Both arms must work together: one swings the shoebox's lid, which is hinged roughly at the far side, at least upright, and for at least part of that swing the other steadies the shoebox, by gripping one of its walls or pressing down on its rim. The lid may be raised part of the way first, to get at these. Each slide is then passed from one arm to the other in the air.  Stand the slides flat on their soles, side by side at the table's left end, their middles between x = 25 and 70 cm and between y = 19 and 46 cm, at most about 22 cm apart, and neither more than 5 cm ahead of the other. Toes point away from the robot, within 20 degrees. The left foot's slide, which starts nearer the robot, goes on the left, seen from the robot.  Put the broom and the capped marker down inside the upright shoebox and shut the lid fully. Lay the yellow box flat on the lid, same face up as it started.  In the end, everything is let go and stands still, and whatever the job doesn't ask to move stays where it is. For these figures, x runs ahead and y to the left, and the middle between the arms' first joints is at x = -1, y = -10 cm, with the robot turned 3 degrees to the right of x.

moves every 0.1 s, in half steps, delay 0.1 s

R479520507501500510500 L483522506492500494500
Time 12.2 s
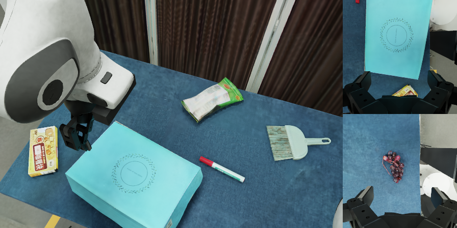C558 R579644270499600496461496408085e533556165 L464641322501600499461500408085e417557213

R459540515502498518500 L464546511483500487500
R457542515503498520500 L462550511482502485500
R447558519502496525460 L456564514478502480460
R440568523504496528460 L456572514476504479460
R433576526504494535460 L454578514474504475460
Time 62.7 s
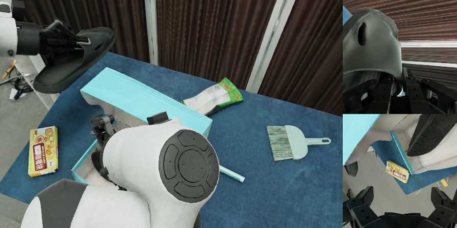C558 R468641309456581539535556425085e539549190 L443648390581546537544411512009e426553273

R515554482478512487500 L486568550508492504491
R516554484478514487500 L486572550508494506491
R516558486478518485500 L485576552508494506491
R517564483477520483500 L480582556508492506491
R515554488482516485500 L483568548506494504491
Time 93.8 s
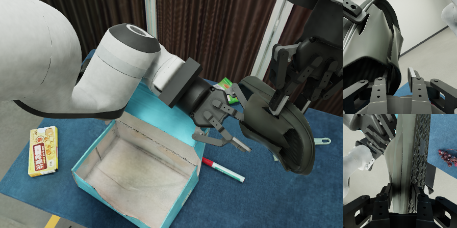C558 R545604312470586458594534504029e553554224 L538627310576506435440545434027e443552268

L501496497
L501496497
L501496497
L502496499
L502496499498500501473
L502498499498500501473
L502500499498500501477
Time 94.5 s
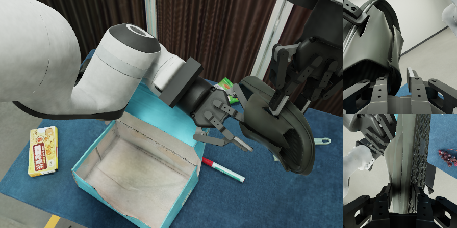C558 R545604312470586458594534504029e553554224 L538626310576506435440544434019e442552268

L500500500500500500485
L500502500500500500493
L500502500500500500494
L500502500500500500494
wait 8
R498500501500500500527
R498500501500500500527
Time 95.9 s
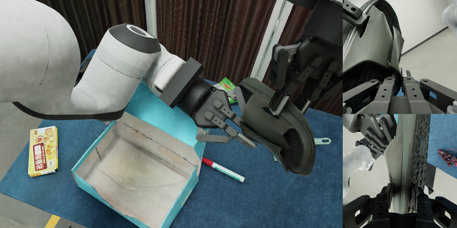C558 R545604312470586458594534504028e553553224 L538626310576506435440544433006e442552268

R498500501500500500527
R500500500500500500519
R500502500500500500510 L501494502
R500504500 L501494502
R500504500 L501494502
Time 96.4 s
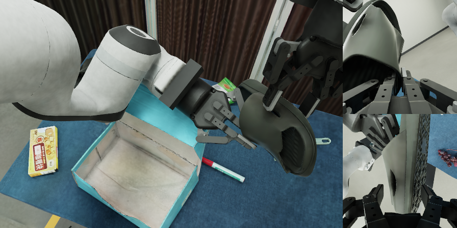C558 R544603312471586459594534504056e553553223 L538627310576506435440543433006e442552268

R500504500 L501494502
L501494502
L501494502
L501494502
L501496502
R506482511 L500496500
R514462521
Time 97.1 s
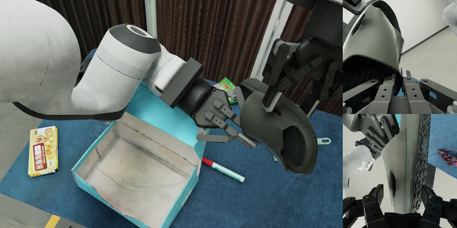C558 R544603312471586459594534504056e553554224 L538626310576506435440544433006e442552268

R519442529
R525430534
R527432533 L498502505506504506494
R527442533493502498500 L497506510514506514494
R520462527490502497500 L498512518524510525494
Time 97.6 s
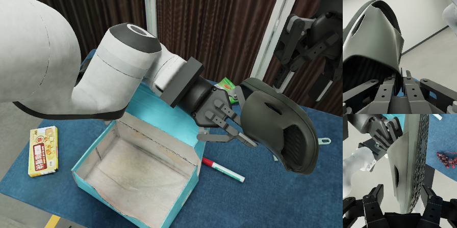C558 R547593316470587462593535506056e555555227 L538626310575507435439545434006e442552267

R512480521490502497500 L496518525532512537494
R505492515492500496500 L499522539535512545494
R503496509492500496500 L498522549536510549494
R501494504492500494500 L499526568531508551494
R503494501492500494500 L498530585525504553494
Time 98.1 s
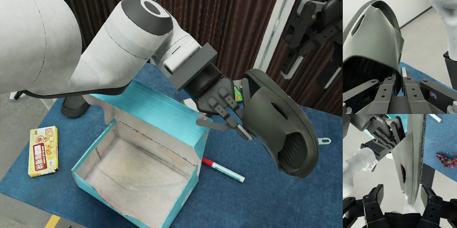C558 R549591318469587461593536505056e558557232 L538628315567532432426541446006e443552267

R501494504494500496500 L499530581517502543494
R512500515498508494500 L501538591507498538494
R523506524500514494500 L501544597500494536494
R531510527502520493500 L496548608496492537494
R527510522502516495500 L494540591496494529494
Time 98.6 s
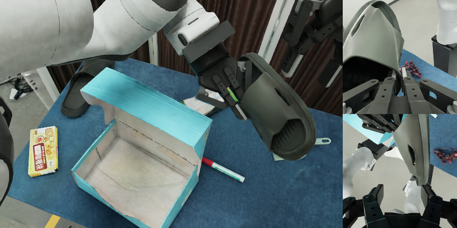C558 R550592320471586459595532499056e559560236 L537631330556551435418524448006e446555274

R534518530504520494486 L490536593490494527494
R541526538507526491486 L486532592484492527494
R548534545507532489490 L480534600480490528494
R537526533507524491500 L484528580485492522494
R542536534507526491500 L481530583482490521494
